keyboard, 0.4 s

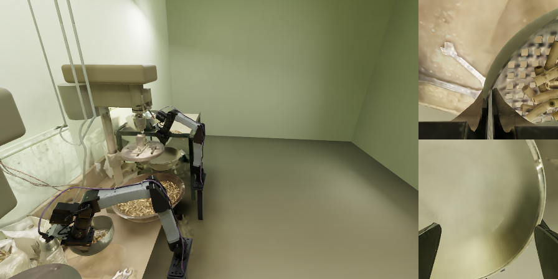R -345 613 1369, -47 88 4, 8 0 100, 87. L -507 725 551, -42 91 -8, -30 -5 95, 4. Camera 926, 0 39 92, 100 0 0

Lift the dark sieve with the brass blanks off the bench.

L> d1 f2 x4
